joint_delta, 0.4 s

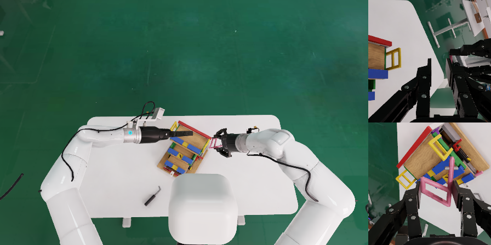R joints -42 53 87 78 -77 -71 -156, 538 -131 351, 37 32 -87, -87 -22 -45, 44. L joints 62 -55 -81 -43 18 63 -62, 564 -9 385, 28 -86 -43, -38 -50 77, 21. Camera 75 8 1393, 47 1 -88, 4 -100 1

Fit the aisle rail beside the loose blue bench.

R471525529443514530387456 L501497500502500501499499
